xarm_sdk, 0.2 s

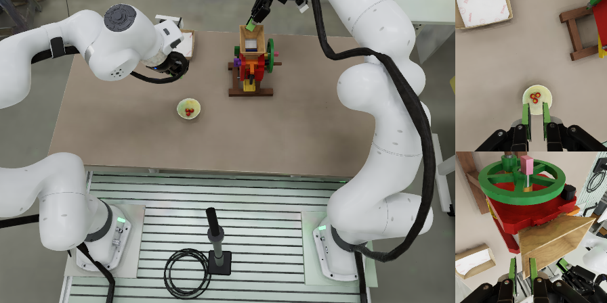R 591 -68 231, -42 47 -77, -89 -4 46, 19. L 418 155 198, 26 -22 -94, -16 -97 18, 20. Camera -204 -17 1076, 38 0 -92, 4 -100 1
right.set_servo_cartesian([590.6, -68.3, 231.0, 149.2, 25.9, -101.8])
right.set_gripper_position(183)
left.set_servo_cartesian([417.6, 155.2, 197.6, 169.4, -16.9, -6.4])
left.set_gripper_position(197)

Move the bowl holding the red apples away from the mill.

right.set_servo_cartesian([593.4, -71.0, 235.0, 149.0, 25.9, -101.9])
right.set_gripper_position(185)
left.set_servo_cartesian([411.5, 160.0, 180.2, 168.4, -16.5, -4.2])
left.set_gripper_position(201)
